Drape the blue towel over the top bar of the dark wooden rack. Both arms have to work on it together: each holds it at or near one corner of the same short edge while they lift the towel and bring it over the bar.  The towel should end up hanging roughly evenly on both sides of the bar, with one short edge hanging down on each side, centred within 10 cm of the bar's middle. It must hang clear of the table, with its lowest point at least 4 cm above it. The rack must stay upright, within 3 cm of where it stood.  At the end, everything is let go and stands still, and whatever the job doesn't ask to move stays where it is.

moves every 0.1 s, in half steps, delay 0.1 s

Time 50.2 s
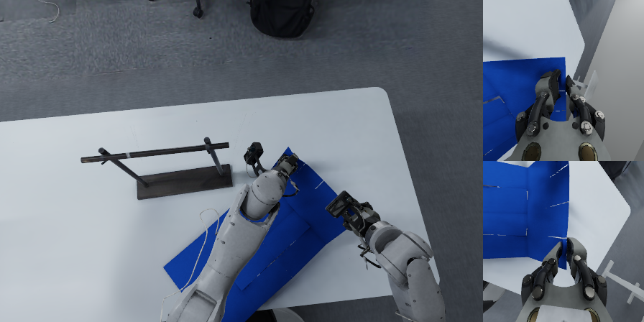C571 R572736298473574562569470566008e613721191 L539740337546558567541419541008e471712225

R517468520509500495492e518484515 L509468507505496493492e493498507
R520446533511492493492 L508446517511490489492
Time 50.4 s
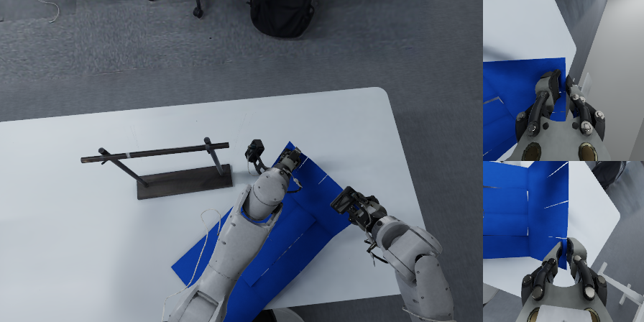C571 R575731301474572564567466566008e616719194 L540734339546553571537416540008e472712225

R518450529511492495492e525474525 L510446517511492489492e504494503
R518468518509500495492e515484512 L509468505505498495492e493496507
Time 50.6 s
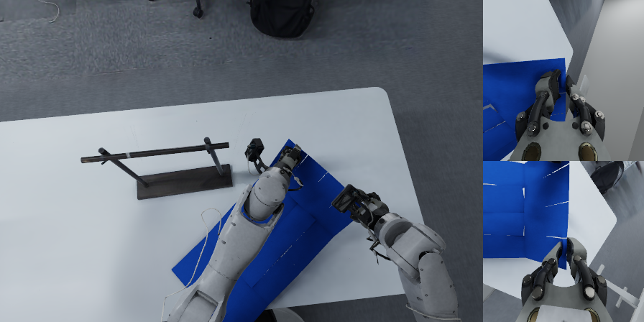C571 R576727303473571565564463567008e617717196 L540730340545549575533413537008e472712226

R519444527515492490492 L506442513513490492492
R517446526515492490492e518476518 L508440515515490490492e501496504
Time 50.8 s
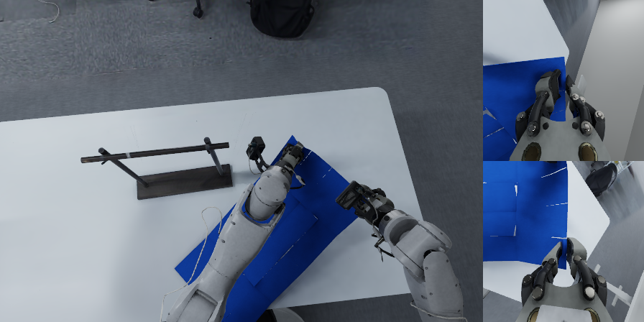C571 R577723305473569567562459567008e619715197 L541726341544546577531412536008e471711226

R516468516509500495492e511486509 L507468505507498493492e491496509
R517442526515490490492 L506444513513492492492
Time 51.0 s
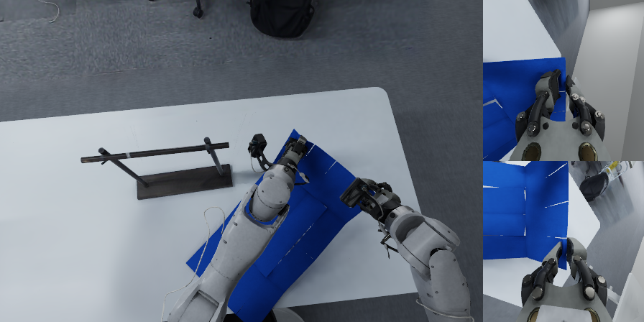C571 R579718307474567570559454566008e621713199 L542720343544541580526409532008e472711226

R524390548535484476492 L510382528526486483492
R533358559551488468492 L512348532531486480492
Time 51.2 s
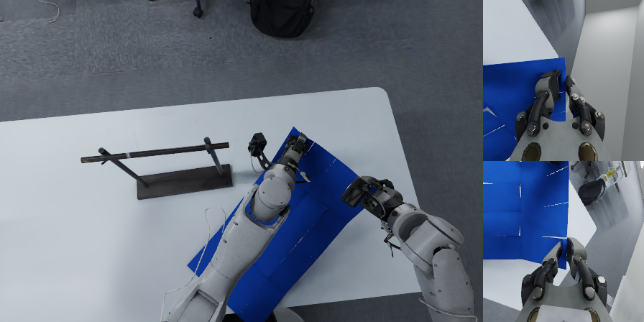C571 R580712310474563573553446566008e622712201 L542714344542534584522406527008e472710227

R511360552553492469492 L500350534529490482492
R498364546550496470492e523460525 L495352536528494486492
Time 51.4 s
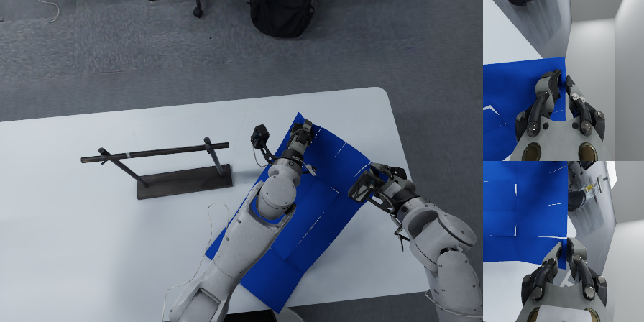C571 R583698316477552583543429556008e624709204 L543699348540522589514403518008e473707229

R474368545546496474492e531436538 L476360543522496489492
R464370546540498473492 L463364548517498490492e471442553
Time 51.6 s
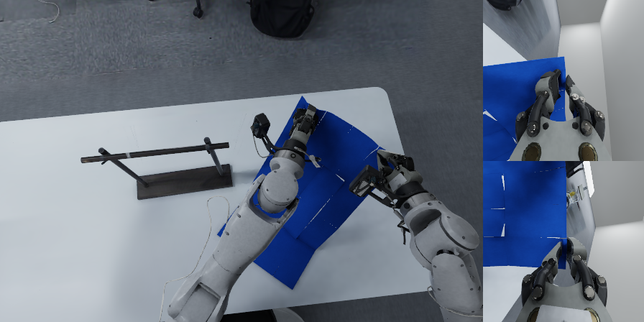C571 R582685321481539590535417543008e626705207 L542684352539512591509401509008e472703233

R443374551536496474492 L439372550513496490492e457442553
R430376557532494474492 L421382552511494493492
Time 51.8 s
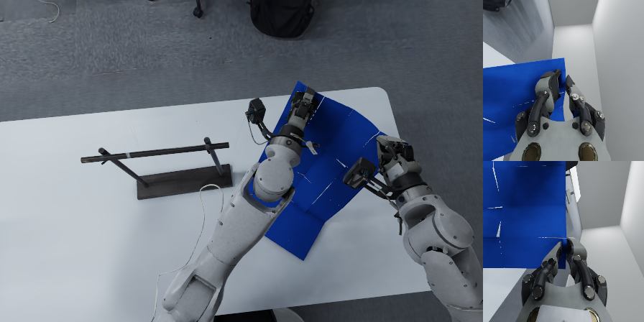C571 R578673326483528594526409532008e628698213 L538672357539505592505400504008e470697238

R414386557529492478492 L403394546509490493492
R400390555526488483492 L390402542507488493492
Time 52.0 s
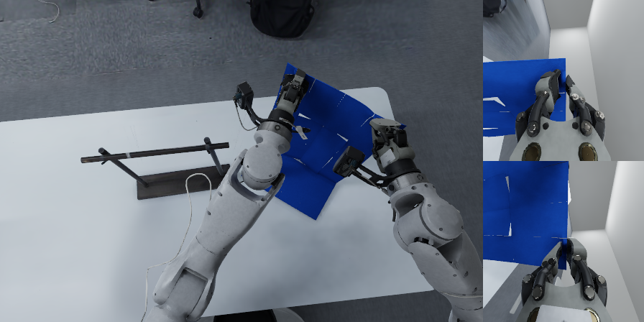C571 R571663332484520597516404523008e626694223 L530661361537502593503400500008e465692242

R384404551522484489492 L378412534505486493492e442468527
R381410547521484493492 L371418529505486493492e436470524
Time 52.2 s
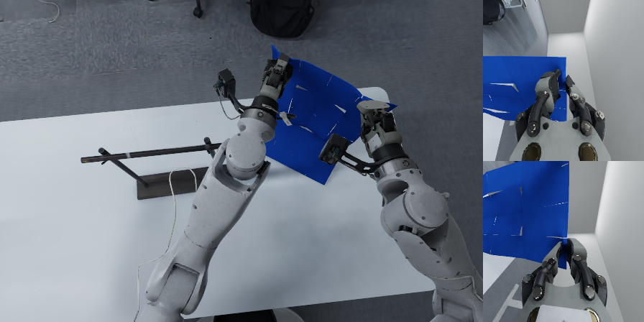C571 R561653338481514597509402516008e619694234 L518652365533499594501400499008e461689244

R375418542517482494492 L368424521506484497492
R376422538513482496492e432452576 L367426515504482497492
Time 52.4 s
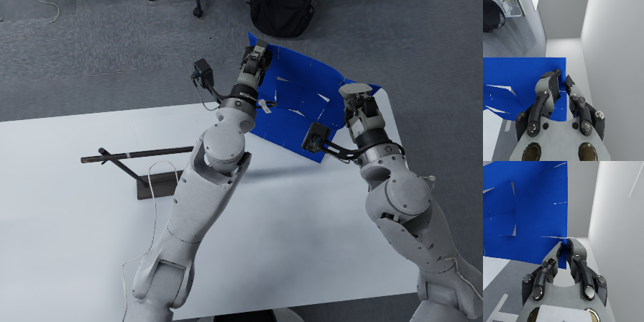C571 R550646343476508597505401510008e611692243 L506645368528497596499400497008e455687247

R376422534513480496493e437442566 L364428506503480496492
R377424530513480496492 L363430500505480495492
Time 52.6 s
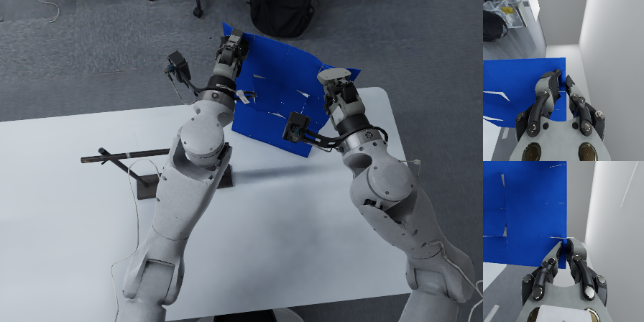C571 R537639347470505595503400506008e604688251 L492639370522496597499400496008e450685248

R376430524510480497493 L362434492507478495492
R372432519510478497493 L361438486504478497492
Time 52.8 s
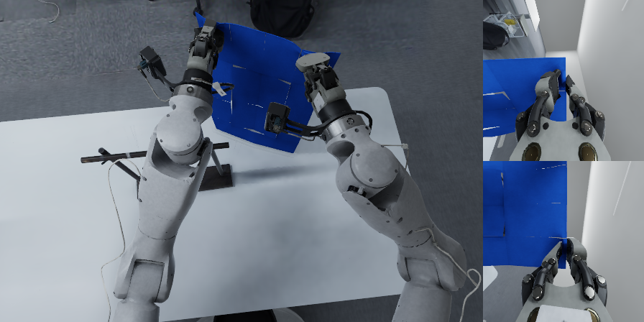C571 R526633350464502593501400503008e598683256 L479632369515495599498400495008e445684248

R373436514512476498493 L362438476506478497492
R374440508512476498493e438442528 L361440470508476497492
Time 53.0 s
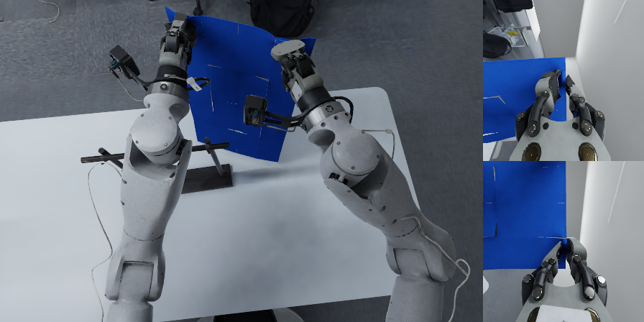C571 R513627352456499590499400499008e591678260 L465627368507493599498400493008e441684248

R373446497512476498493e439446522 L364448458510474497492
R376446492514476498493 L365450450513474496492
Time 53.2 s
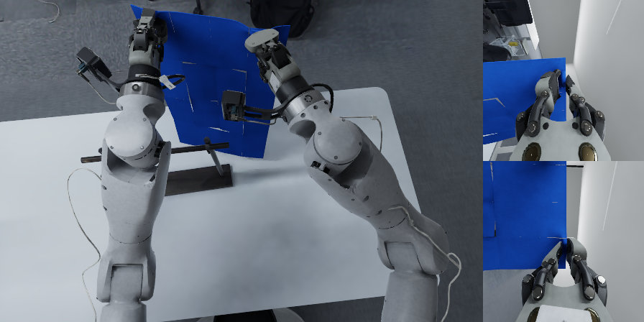C571 R500622353448496585499400495008e584673263 L451621364498490599498401490008e436684248

R380452478518474498493 L373456435517476496492
R383458466520474499493 L377460421518474498492e447532477
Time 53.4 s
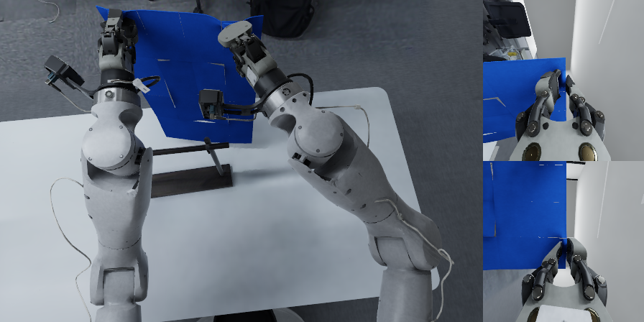C571 R488617352441492580499401489008e579669264 L438616359489485598498401485008e432686246

R401468453522478499493 L397472412520476499492e452544469
R417476445524482501493 L415478408524480499492
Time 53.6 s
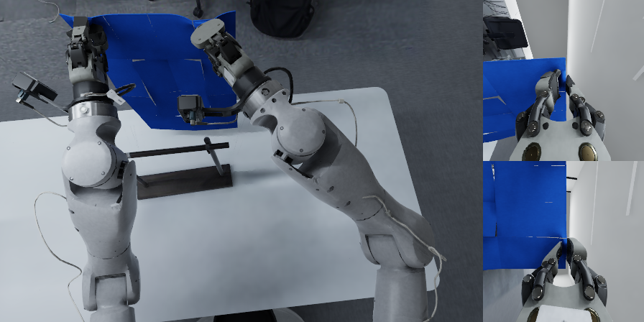C571 R477614348434486574500402482008e574667265 L426612350481478596500402478008e427690244

R441484444520486501493 L442488420522486499492
R457494446514488500493 L457494430518488500492
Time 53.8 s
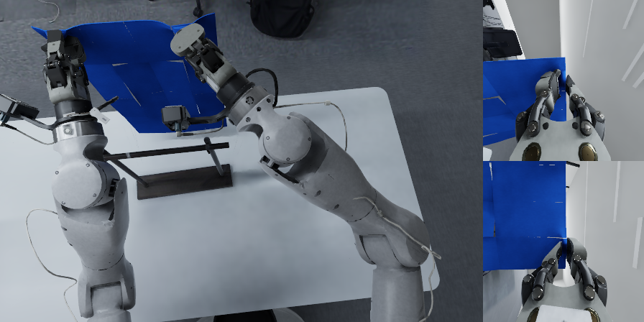C571 R470611343430480568502404474008e572667265 L419610342475470592501405470008e424695240

R475494462510492501493 L474496450514494500492
R487498476508496501493 L484498468508496499492
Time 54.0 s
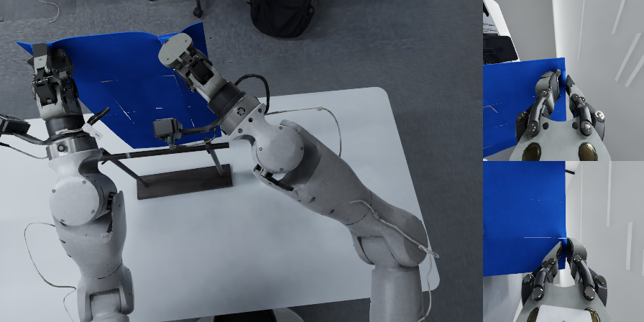C571 R466611338427477565503405469008e571667265 L416610335472465589503407464008e422699238

R495498489 L492500485
L495498493
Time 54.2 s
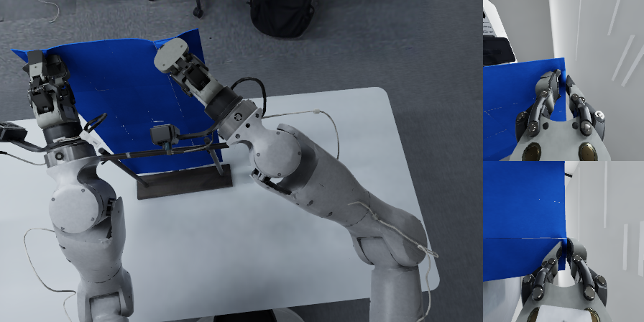C571 R465611336427475563503406467008e571668265 L415610333471463588503408462008e422701236

L494498497
L494498497
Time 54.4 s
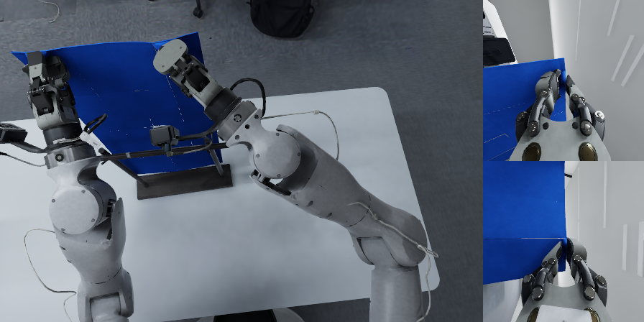C571 R465611335427475563504406467008e572668265 L415610333471463588503408462008e422701236

L496498497
hold
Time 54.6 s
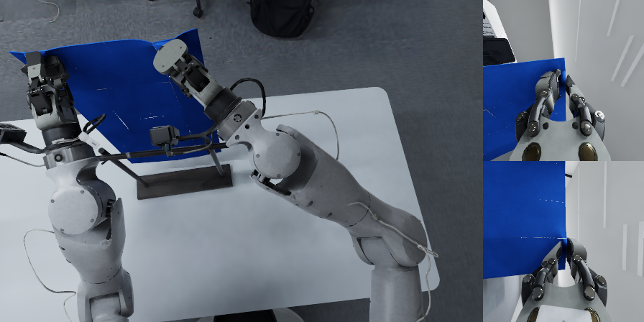C571 R465611336427475563504406467008e572668265 L414610333471463588503408462008e422701236

hold
hold
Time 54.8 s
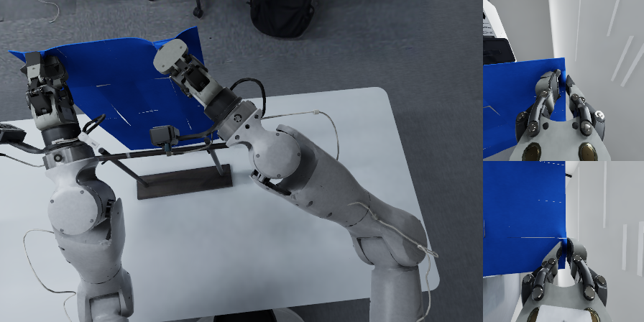C571 R465611336427475563504406467008e572668265 L414609332471463588503408462008e422701236

R497498490502498500493 L495500489504498501492
R495498477506496499493 L491500479508498501492
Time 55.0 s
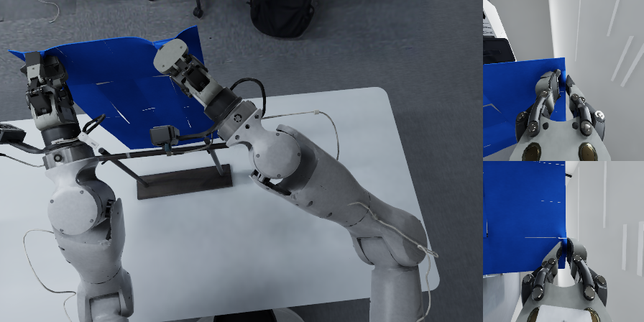C571 R465610335427475563504406467008e572668265 L414609332471462588503408461008e421701236

R490500452512494500493 L486502450516496502492
R489502434516494502493 L486504423522494503492
